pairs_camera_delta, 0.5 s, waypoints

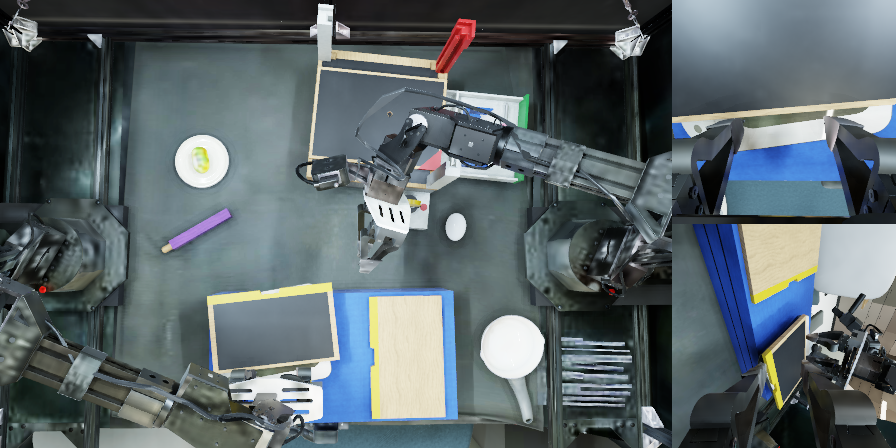R 42 53 657, -33 80 50, -1 53 -85, 32. L -95 238 699, -3 5 100, 100 -1 3, 63. Camera 848, 2 -8 -100

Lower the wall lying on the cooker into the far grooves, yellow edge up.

R: position x=-59 y=-9 z=+24 rotation rx=-14.6 ry=-0.6 rz=+2.8 grip=+1 | L: position x=+0 y=+0 z=+0 rotation rx=-0.1 ry=+0.0 rz=+0.0 grip=+1
